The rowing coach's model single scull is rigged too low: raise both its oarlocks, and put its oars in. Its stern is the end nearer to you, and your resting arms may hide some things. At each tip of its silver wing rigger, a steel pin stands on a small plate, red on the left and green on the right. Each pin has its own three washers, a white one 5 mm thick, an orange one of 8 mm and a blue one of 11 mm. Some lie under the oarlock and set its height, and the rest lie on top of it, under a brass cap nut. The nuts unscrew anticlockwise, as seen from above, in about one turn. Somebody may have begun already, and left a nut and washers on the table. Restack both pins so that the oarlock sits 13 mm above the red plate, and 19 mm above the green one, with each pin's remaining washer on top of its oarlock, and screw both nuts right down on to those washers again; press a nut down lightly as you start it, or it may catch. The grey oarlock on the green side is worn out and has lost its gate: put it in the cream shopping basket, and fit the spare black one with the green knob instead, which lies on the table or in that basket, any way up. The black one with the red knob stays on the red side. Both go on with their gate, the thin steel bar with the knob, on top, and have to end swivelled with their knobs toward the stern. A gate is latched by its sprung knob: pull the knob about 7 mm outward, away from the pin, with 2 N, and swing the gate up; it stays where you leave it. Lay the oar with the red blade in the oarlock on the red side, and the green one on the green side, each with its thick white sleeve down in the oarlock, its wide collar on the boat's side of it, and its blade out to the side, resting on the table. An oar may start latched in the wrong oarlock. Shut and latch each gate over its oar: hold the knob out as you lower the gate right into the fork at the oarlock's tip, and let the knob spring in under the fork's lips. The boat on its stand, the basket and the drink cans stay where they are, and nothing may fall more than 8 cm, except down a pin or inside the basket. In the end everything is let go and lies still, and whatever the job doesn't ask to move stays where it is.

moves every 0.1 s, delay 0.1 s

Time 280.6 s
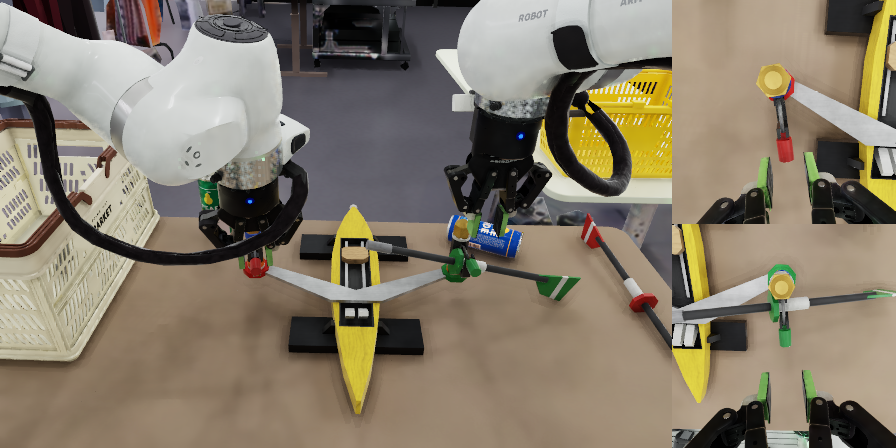C535 R553604392499600499600501508033e594513282 L470621395497598521598500518032e406516291

L500510502
L500505502
L500505501
L500506501
L500507502
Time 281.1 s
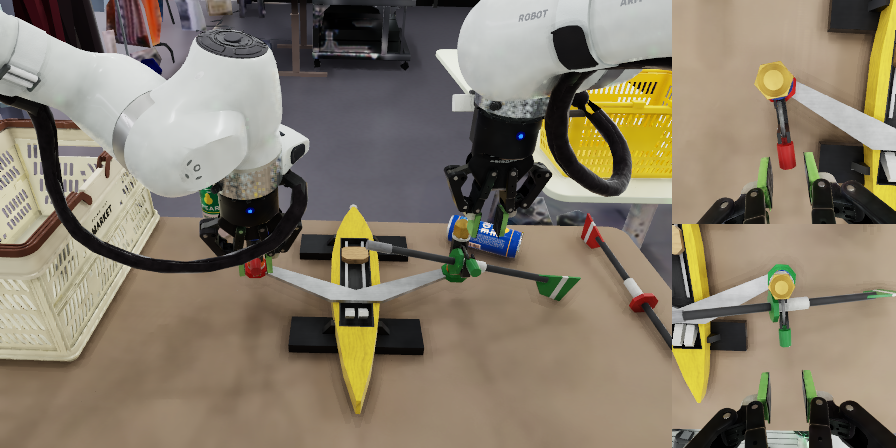C535 R553604392499600499600501508033e594513282 L470624395497598521598500518032e407516292

L500505502
L499503502
L500502501500501500468
L500501501500501500468
L500501501500500500471
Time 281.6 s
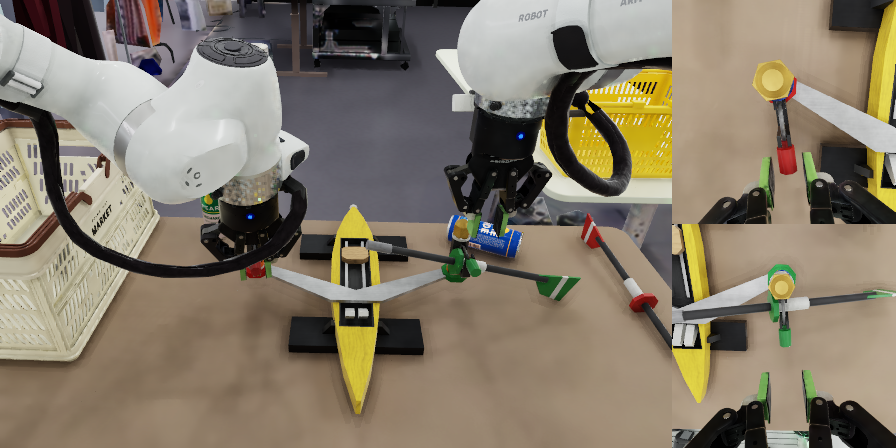C535 R553604392499600499600501508033e594513282 L470625396497598521599500517019e407516293

L500501501500499500481
L500501501500499500485
L499501501500500500485
L499501501500500500485
hold
L500501497
L501500493
L501496493493500499490
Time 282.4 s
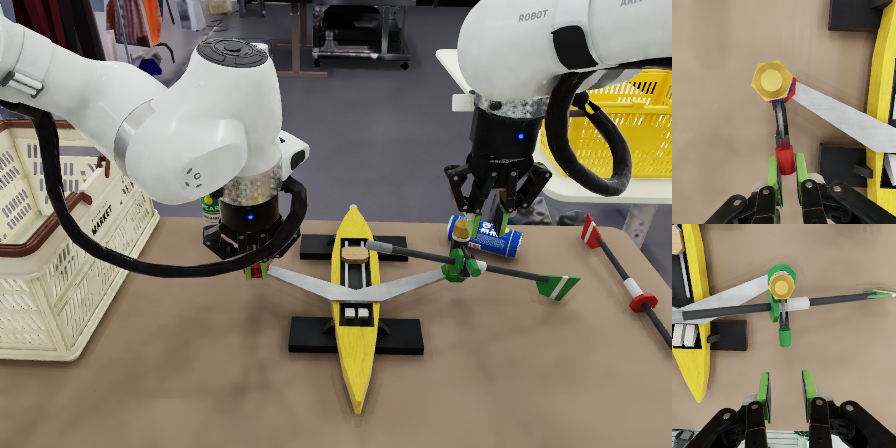C535 R553604392499600499600501508033e594513282 L470625395497598521599499517015e407517294

L500492494487500498490
L499488499482502497490
L497488502482503497490
L497487502481504497490
L496487504481505497490
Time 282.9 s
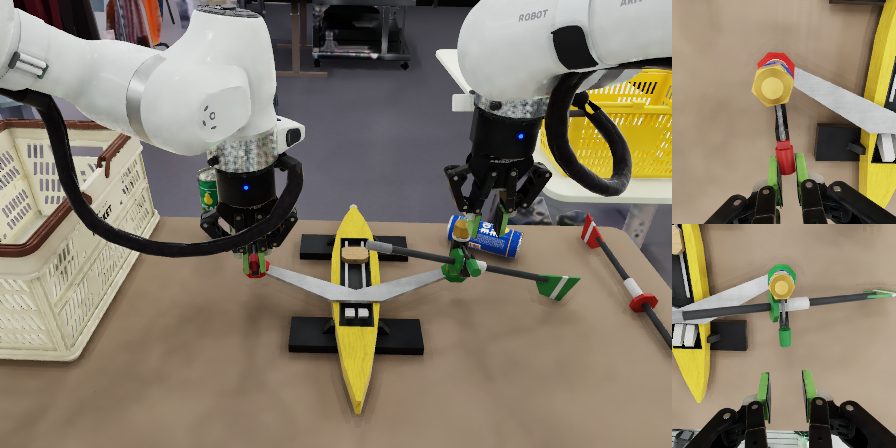C535 R553604392499600499600501508033e594513282 L470621395501600494599499514015e409519300

L496487507486505498490
L496487509490505499490
L496485510496504500490
L496483514499504500490
L497484517
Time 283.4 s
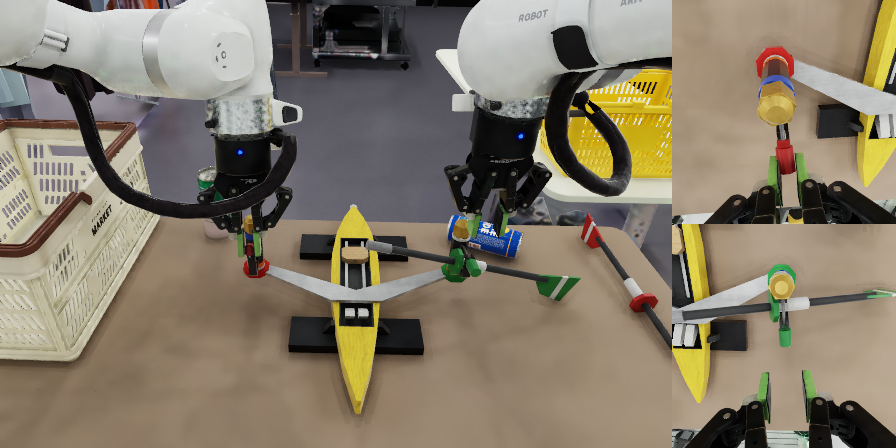C535 R553604392499600499600501508033e594513282 L468616399502597477600500506016e411524310

L498487518
L499491517
L499494515
L499496512
L499497510
